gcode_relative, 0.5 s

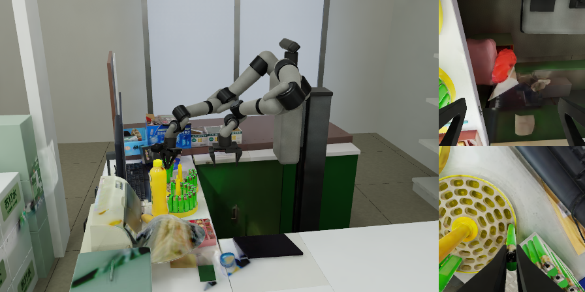R 545 52 102, 15 19 -97, 79 -62 0, 9. L 296 185 154, -3 1 -100, -100 -1 3, 89. Camera 501 1795 830, -10 -93 -34, -99 11 0

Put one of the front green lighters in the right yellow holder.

T1 G91 G1 X-1.3 Y-0.6 Z-5.1 A0.0 B0.0 C0.0 S2.1
